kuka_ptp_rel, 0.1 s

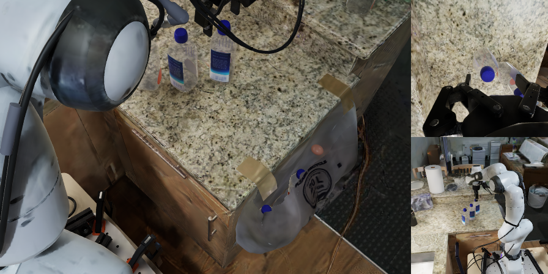R joints 22 14 -2 -108 3 122 -73, 576 209 190, -1 2 -100, -100 -2 1, 88. Camera 63 -240 854, 36 35 -86, 70 -72 0

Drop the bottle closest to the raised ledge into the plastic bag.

PTP_REL {A1 -0.05, A2 0.01, A3 0.06, A4 0.02, A5 -0.01, A6 0.00, A7 0.06}
GRIP(88.2)
